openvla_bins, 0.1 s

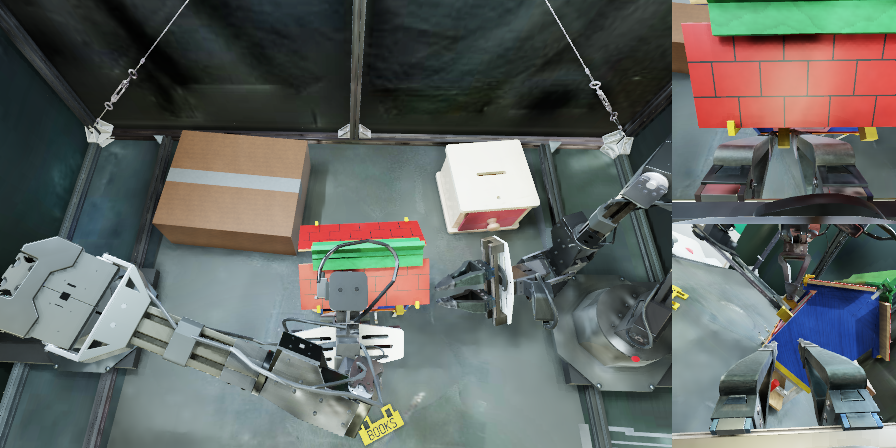R 177 116 682, -96 23 -14, -18 -93 -32, 19. L 12 145 646, -3 -26 97, 100 -4 2, 12. Camera 792, -1 -42 -91

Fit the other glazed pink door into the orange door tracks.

128 128 128 128 128 128 77 128 128 128 128 128 128 0
